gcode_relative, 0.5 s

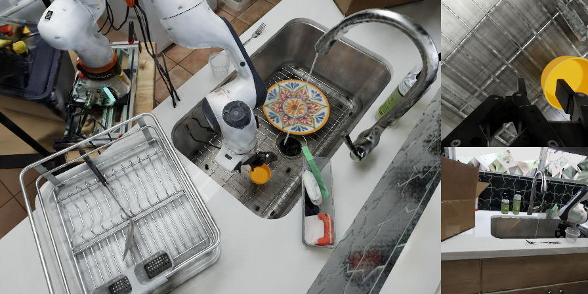R 480 -388 86, 14 1 -99, 99 -1 14, 40. Camera 367 -756 976, 3 46 -89, 100 -8 0

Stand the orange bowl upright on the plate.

G91 G1 X2.7 Y0.2 Z-14.6 A0.0 B-0.2 C0.2 S39.9
